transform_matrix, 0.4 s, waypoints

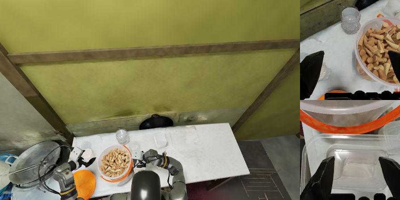R 240 64 148, 4 50 -87, 100 -9 -1, 58. L 235 342 289, 70 -41 -58, -49 -87 3, 82. Camera -81 0 1132, 66 -1 -75, -1 -100 1
right matrix: 0.085 0.995 0.042 0.240 0.862 -0.095 0.498 0.064 0.499 -0.006 -0.866 0.148; gripper: 0.058
left matrix: 0.520 -0.486 0.702 0.235 -0.260 -0.873 -0.412 0.342 0.813 0.032 -0.581 0.289; gripper: 0.082

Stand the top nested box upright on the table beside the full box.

right matrix: -0.046 0.998 -0.038 0.260 0.865 0.059 0.498 -0.065 0.499 -0.010 -0.866 0.140; gripper: 0.073
left matrix: 0.520 -0.486 0.702 0.235 -0.260 -0.873 -0.412 0.342 0.814 0.032 -0.581 0.289
